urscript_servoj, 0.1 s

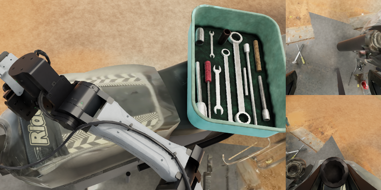R joints 47 127 140 -48 0 0, 404 137 175, 55 61 -57, 74 -67 0, 31. L joints 13 78 98 -83 5 13, 280 358 168, 46 1 -89, -1 -100 -2, 98. Camera 60 -7 752, 42 -24 -88, -26 -96 13
servoj([0.8270, 2.2133, 2.4493, -0.8365, -0.0043, -0.0028]) # right
rq_move(174) # right
servoj([0.2239, 1.3600, 1.7137, -1.4528, 0.0934, 0.2194]) # left
rq_move(0) # left

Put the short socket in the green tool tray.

servoj([0.8253, 2.2032, 2.4428, -0.8321, -0.0056, -0.0044]) # right
rq_move(255) # right
